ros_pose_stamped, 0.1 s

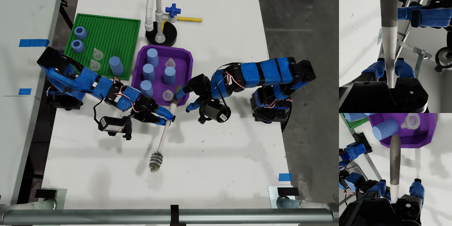R -53 -44 145, -13 76 -64, -36 -63 -69, 41. L -111 -8 156, -32 -92 -23, 29 -33 90, 15. Camera -276 -11 672, 33 0 -94, 6 -100 2
right_pose: {position: {x: -0.0531, y: -0.0442, z: 0.1449}, orientation: {x: -0.893, y: 0.141, z: 0.134, w: 0.405}}
right_gripper: {position: 0.0412}
left_pose: {position: {x: -0.1107, y: -0.0078, z: 0.1561}, orientation: {x: 0.785, y: 0.023, z: -0.220, w: 0.579}}
left_gripper: {position: 0.0148}

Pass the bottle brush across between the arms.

right_pose: {position: {x: -0.0550, y: -0.0431, z: 0.1408}, orientation: {x: -0.891, y: 0.139, z: 0.136, w: 0.410}}
right_gripper: {position: 0.0405}
left_pose: {position: {x: -0.1107, y: -0.0079, z: 0.1562}, orientation: {x: 0.785, y: 0.023, z: -0.220, w: 0.579}}
left_gripper: {position: 0.0000}
